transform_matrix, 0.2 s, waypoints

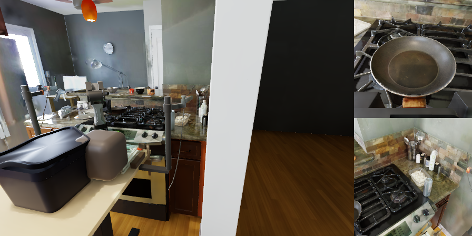R 272 117 108, 87 4 -49, 8 -100 6, 33. Camera -888 -706 493, 93 19 -31, 20 -98 0
matrix: 0.482 0.075 0.873 0.272 0.092 -0.995 0.035 0.117 0.871 0.063 -0.487 0.108; gripper: 0.033

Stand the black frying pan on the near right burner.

matrix: 0.396 0.053 0.917 0.283 0.033 -0.999 0.043 0.122 0.917 0.013 -0.398 0.139; gripper: 0.000
